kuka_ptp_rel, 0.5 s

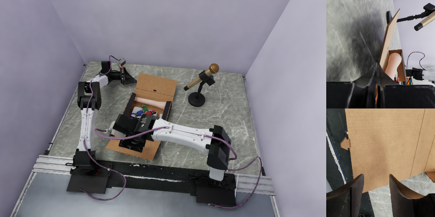R joints 76 104 94 -60 1 -7, 97 76 154, 11 35 -93, 99 -13 7, 39. L joints 3 158 121 -2 79 -37, 565 180 49, 24 -96 -12, -27 -18 95, 0. Camera -173 -46 924, 53 2 -85, 8 -100 2

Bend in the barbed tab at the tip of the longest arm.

R: PTP_REL {A1 3.64, A2 8.20, A3 11.06, A4 -8.80, A5 1.36, A6 3.46}
R: GRIP(39.0)
L: PTP_REL {A1 -0.24, A2 0.62, A3 0.44, A4 0.62, A5 -0.35, A6 -0.98}
